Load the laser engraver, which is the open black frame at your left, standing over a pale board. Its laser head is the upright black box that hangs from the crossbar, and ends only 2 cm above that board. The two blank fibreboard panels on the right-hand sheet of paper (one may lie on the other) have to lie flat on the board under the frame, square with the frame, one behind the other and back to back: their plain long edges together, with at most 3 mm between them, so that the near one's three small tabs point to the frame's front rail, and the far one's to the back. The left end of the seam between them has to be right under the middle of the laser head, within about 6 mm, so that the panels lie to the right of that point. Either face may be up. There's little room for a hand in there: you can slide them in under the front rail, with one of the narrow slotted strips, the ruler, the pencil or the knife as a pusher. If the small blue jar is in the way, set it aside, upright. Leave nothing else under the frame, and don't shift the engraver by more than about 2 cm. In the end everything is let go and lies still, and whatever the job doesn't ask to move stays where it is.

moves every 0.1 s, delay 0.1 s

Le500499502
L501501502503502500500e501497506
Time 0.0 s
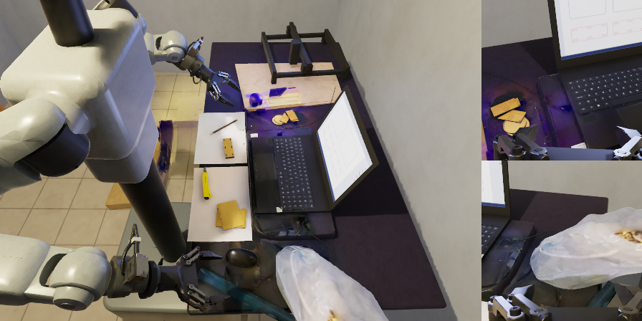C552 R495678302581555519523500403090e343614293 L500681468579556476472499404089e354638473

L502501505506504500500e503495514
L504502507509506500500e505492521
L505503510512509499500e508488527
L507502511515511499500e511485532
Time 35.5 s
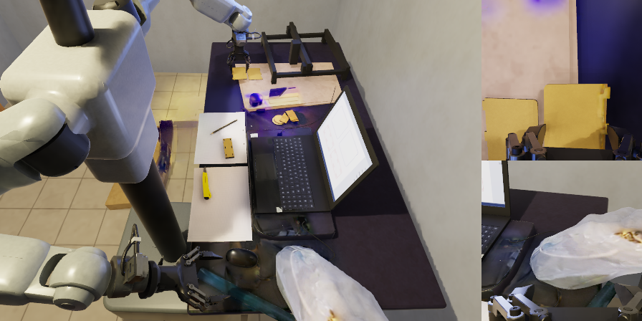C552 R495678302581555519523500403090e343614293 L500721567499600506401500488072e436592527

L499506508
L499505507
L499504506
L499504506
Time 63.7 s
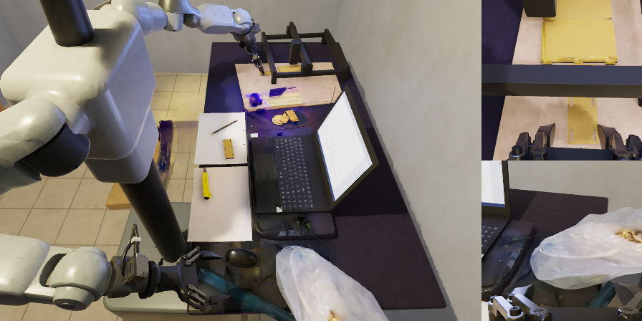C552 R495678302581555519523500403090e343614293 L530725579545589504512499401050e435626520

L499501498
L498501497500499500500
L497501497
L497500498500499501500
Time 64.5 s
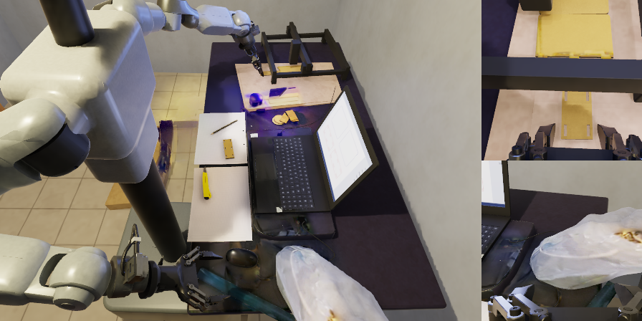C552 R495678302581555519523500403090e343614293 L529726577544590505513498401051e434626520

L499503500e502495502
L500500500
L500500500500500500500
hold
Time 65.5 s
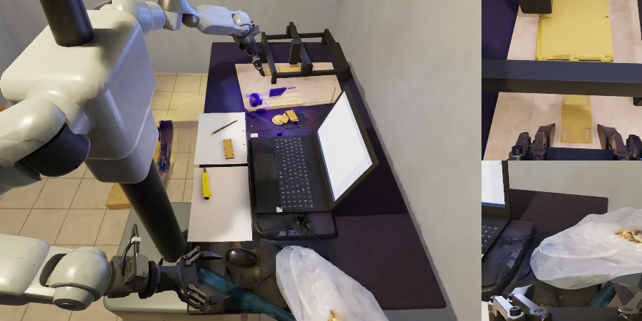C552 R495678302581555519523500403090e343614293 L530726577545589504514498401051e434625521

L500499500500500500474
L500499500500500500481
L501499500500500500491
L501499499500500500491
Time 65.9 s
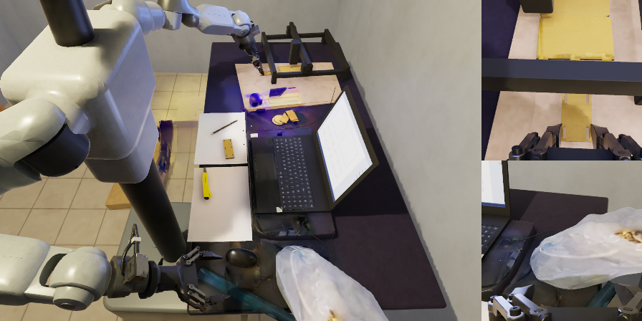C552 R495678302581555519523500403090e343614293 L530726577545589504514498401035e434625521

L501499499500500500491
L501500500
hold
hold
hold
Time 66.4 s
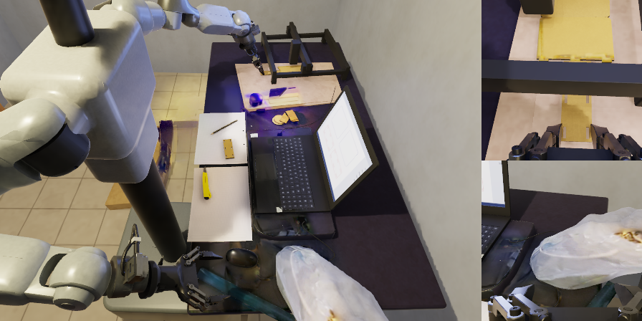C552 R495678302581555519523500403090e343614293 L530726577545589505514498401035e434625521

hold
L502500499
L504500499
L504500500500500501490
L503500500
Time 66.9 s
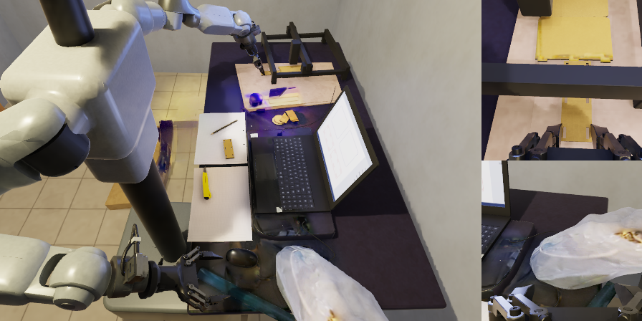C552 R495678302581555519523500403090e343614293 L531726577545589504513498401035e435625520

L502499501
hold
hold
hold
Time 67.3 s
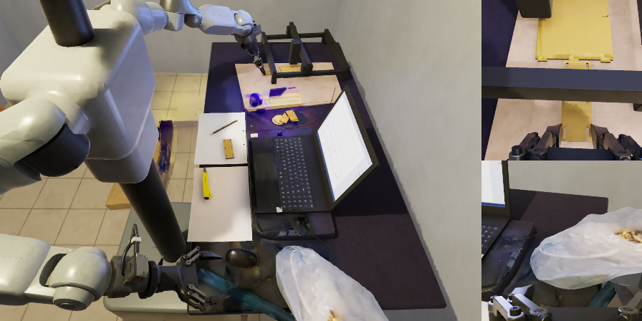C552 R495678302581555519523500403090e343614293 L532726577545589505514498401035e434623521

hold
L486497499
L471494497
L462492499501502501490
L465491493501504500490
L466491489501505500490
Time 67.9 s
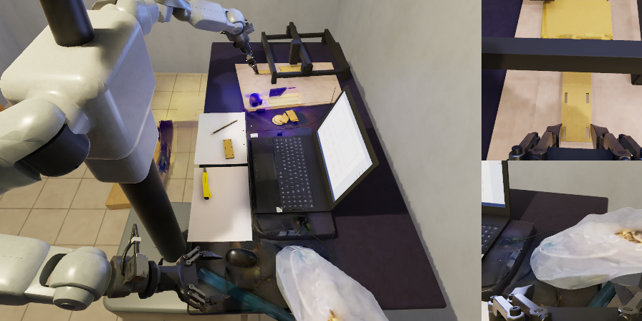C552 R495678302581555519523500403090e343614293 L519723576545589504513498401035e426612525

L467492488501505501490
L472490481501507502490
L474489474501510502490
L473489471501511503490
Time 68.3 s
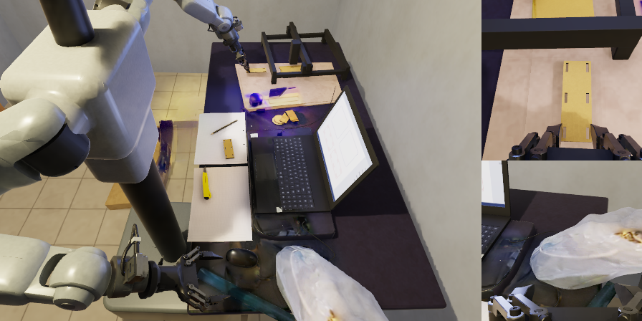C552 R495678302581555519523500403090e343614293 L511716569548588501504499400035e426589527

L470493469500511504490
L476491467500511502490
L483488468500511500490
L487490466499512501490
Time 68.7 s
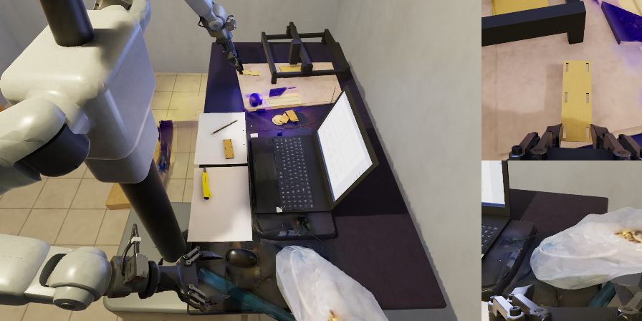C552 R495678302581555519523500403090e343614293 L502712558545589494489499401035e435571524

L490492464499513501490
L494491463500513500490
L494493463500513500490
L496494461499514500490
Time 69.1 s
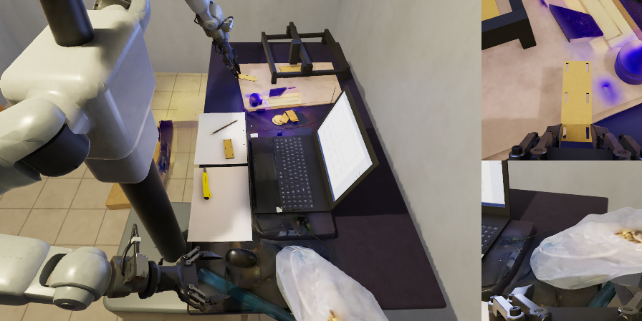C552 R495678302581555519523500403090e343614293 L499709544543589486470499404035e438563521

L496494462499514500490e512485491
L497495462500514500490e514485491
L496497461500514500490
L496498460499513500490
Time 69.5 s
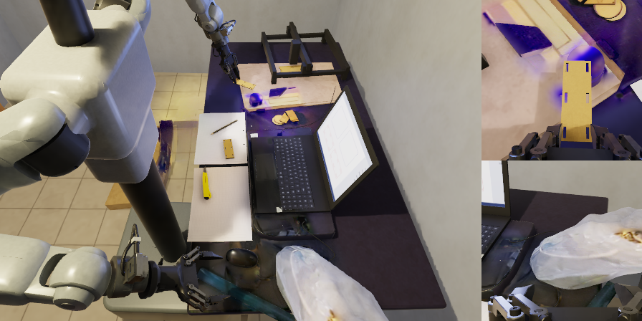C552 R495678302581555519523500403090e343614293 L498707529539589478452499412035e441558518

L496498461500513500490
L497499461500514500490
L497499461499514500490
L497501461499514500490
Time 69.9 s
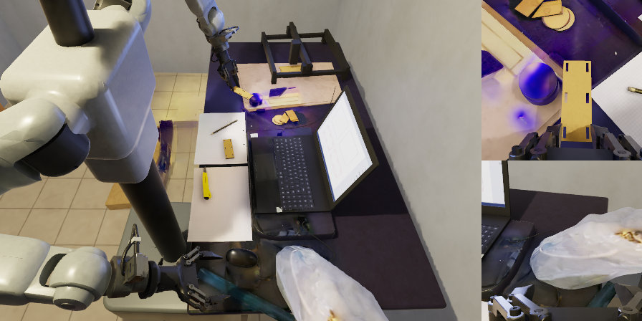C552 R495678302581555519523500403090e343614293 L496707514534590471436499423035e444555516

L497502461500514500490
L497502461499514500490
L496503462499514500490
L496505462500513500490
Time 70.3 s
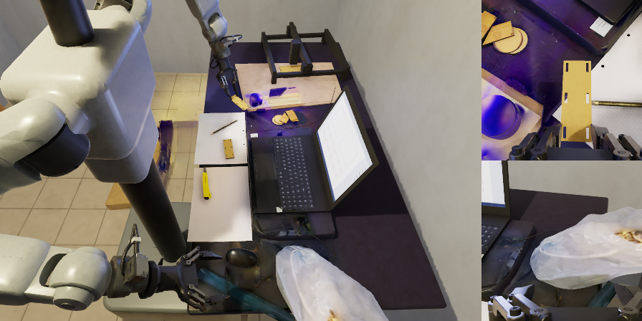C552 R495678302581555519523500403090e343614293 L495708499527589464422499438035e447555515

L496506462500513500490
L496507462499514500490
L496508463499513500490
L497509462499513500490
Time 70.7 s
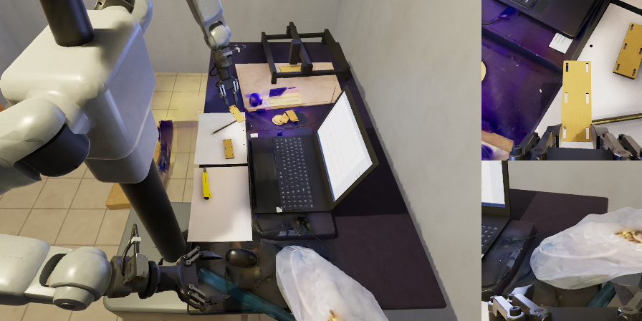C552 R495678302581555519523500403090e343614293 L493711485520590460411499454035e451558515

L496510461499513500490e517511498
L496511462499513499490e519512497
L495512463500514500490
L495512464500512500490
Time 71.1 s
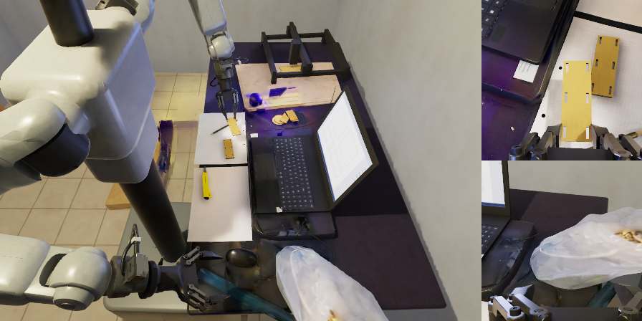C552 R495678302581555519523500403090e343614293 L492716470512590457404499471035e457563514

L496511467499510500490
L494510472499508501490
L497508478500506500490
L498505485500504500490
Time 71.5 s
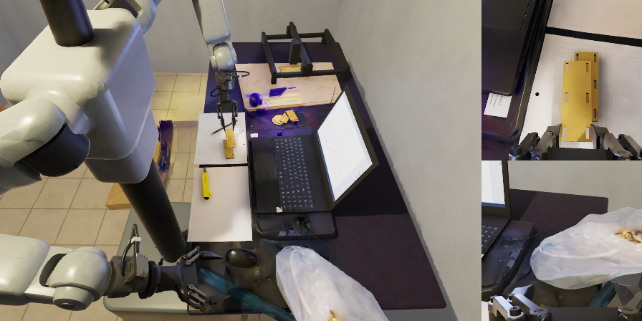C552 R495678302581555519523500403090e343614293 L491720459507589456402499482035e463567513

L497505489
L498507491
L497507491
L497506493
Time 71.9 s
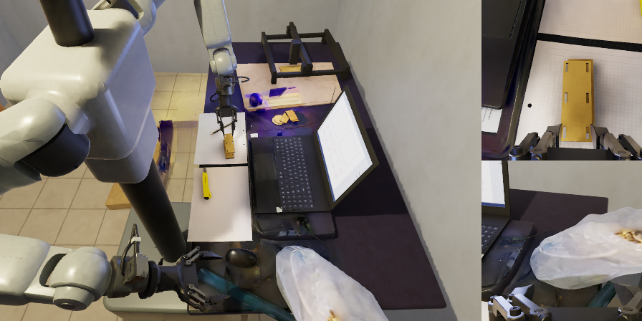C552 R495678302581555519523500403090e343614293 L489723456506589456401499484035e466570512

L498505494
L499504494
L499504494
L500504496
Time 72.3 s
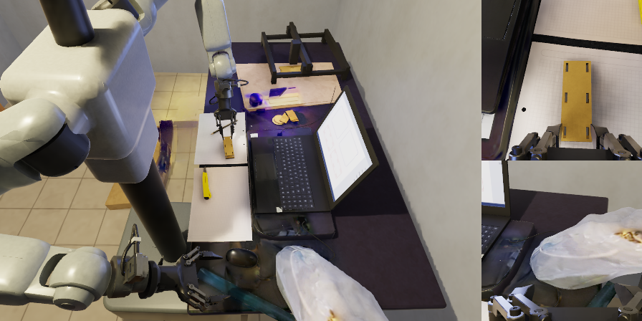C552 R495678302581555519523500403090e343614293 L489725454506589456401499484035e467572512

L500504498
L501502499
hold
hold
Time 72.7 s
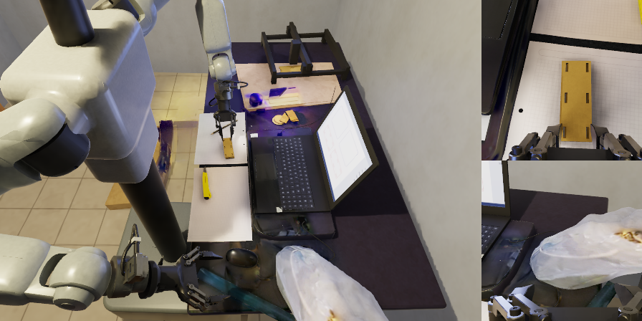C552 R495678302581555519523500403090e343614293 L488726454506589456401498484035e468573511

hold
hold
hold
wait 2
L500500500500500500516
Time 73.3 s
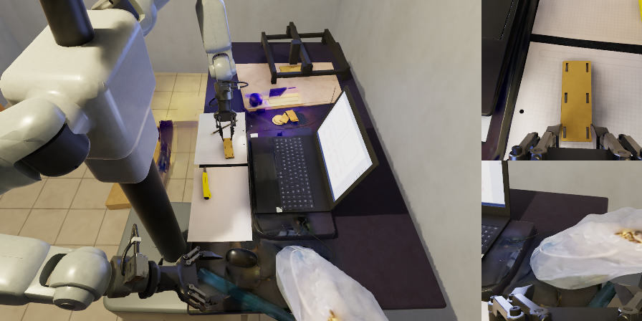C552 R495678302581555519523500403090e343614293 L489726454506589456401499484035e468573511

L500500500500500500516
L500500500500500500512
hold
hold
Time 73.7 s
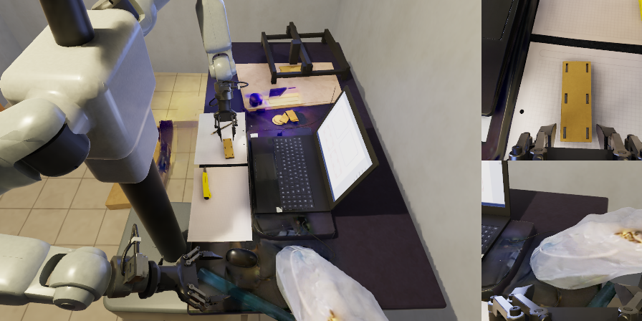C552 R495678302581555519523500403090e343614293 L489726454506589456401499484048e468572511

hold
hold
L499479505500500500521
L499457510500500500521
L499447511500500499535
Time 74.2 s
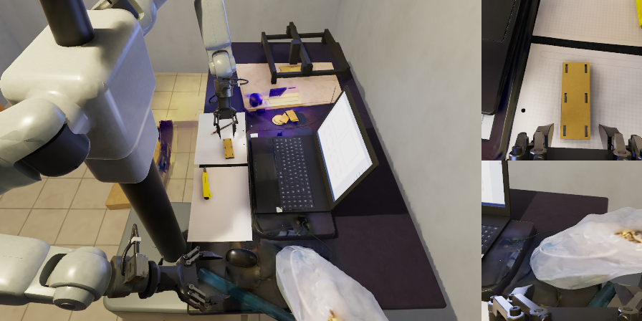C552 R495678302581555519523500403090e343614293 L489718456506590456401498484065e464566511

L498447511499500499524
L498468507500500500515
L500490503
L497500500
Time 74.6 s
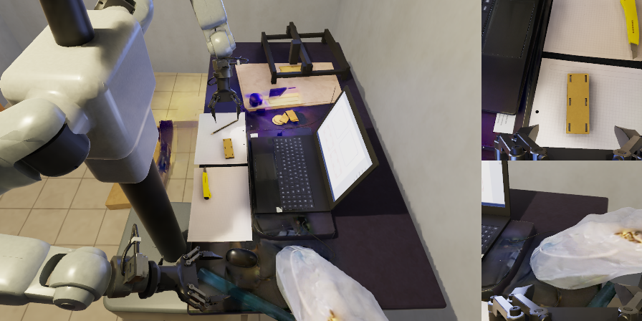C552 R495678302581555519523500403090e343614293 L489704459506589456401499484088e456553510

hold
hold
hold
hold
hold
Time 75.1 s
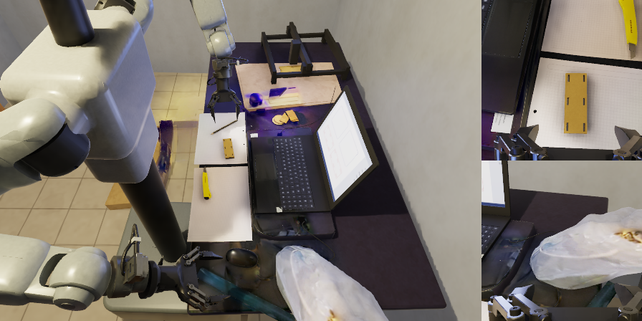C552 R495678302581555519523500403090e343614293 L488705459506589456401499484088e456553510

hold
hold
hold
hold
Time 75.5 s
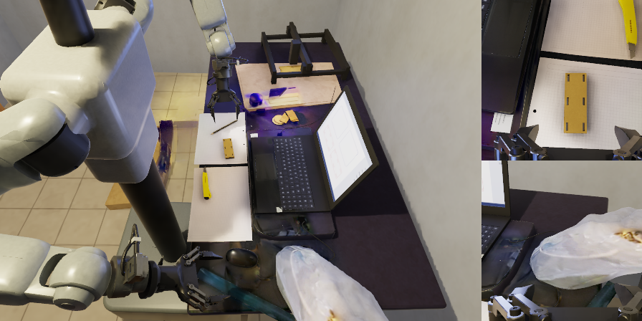C552 R495678302581555519523500403090e343614293 L488705459506589456401499484088e456553510

hold
hold
hold
hold
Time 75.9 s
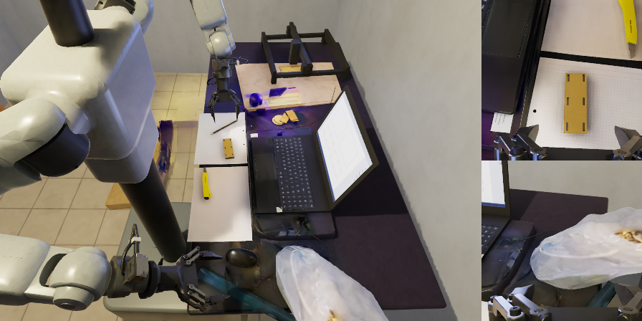C552 R495678302581555519523500403090e343614293 L488705459506589456401499484088e456553510

hold
hold
hold
hold
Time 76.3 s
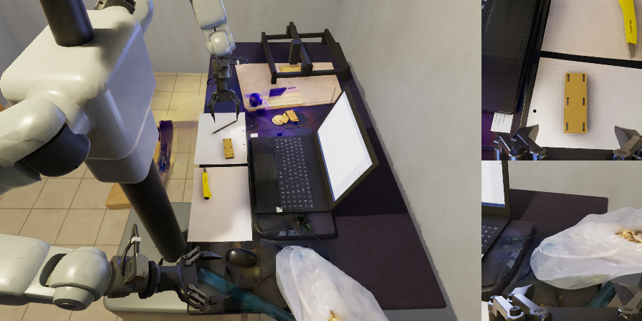C552 R495678302581555519523500403090e343614293 L488705459506589456401499484088e456553510

done
